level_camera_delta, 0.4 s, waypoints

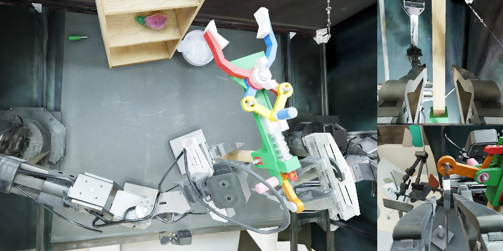R 264 373 -92, -93 4 -38, -38 0 93, 22. L 223 443 -24, 90 25 36, -38 1 93, 32. Camera 850, 25 96 7, 97 -26 0

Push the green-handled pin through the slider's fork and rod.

R538501515500500499501 L433511485479493510501
